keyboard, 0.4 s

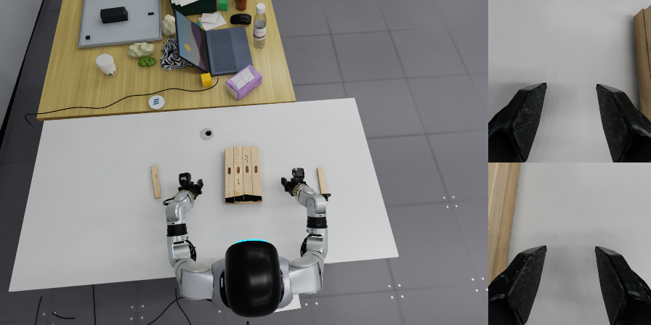R 165 1083 385, -23 73 64, 97 24 7, 41. L -195 1082 375, 12 70 71, 97 -25 9, 42. Camera 1132, -1 92 39, 100 1 0

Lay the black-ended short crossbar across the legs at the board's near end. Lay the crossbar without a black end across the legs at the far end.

R> d49 s13 k1 q1 l5 z5 L> a50 s14 k1 q2 j4
